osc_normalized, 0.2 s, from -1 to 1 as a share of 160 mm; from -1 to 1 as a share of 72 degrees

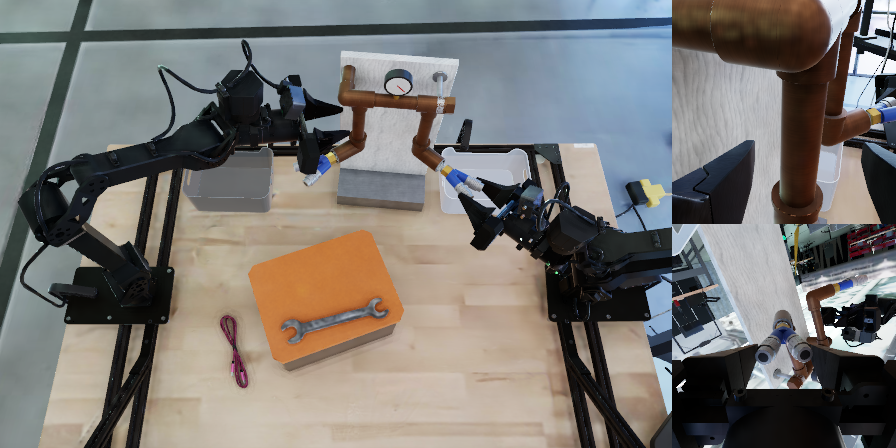R 129 -209 234, 69 73 0, -69 65 31, 58. L 224 34 319, 22 -96 -17, -97 -23 0, 48. Camera -316 40 1032, 43 0 -90, 0 -100 -1

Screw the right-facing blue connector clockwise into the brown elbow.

[0.005, 0.003, 0.002, 0.235, 0.250, -0.005, 0.57, 0.000, 0.000, 0.000, 0.000, 0.000, 0.000, -0.23]
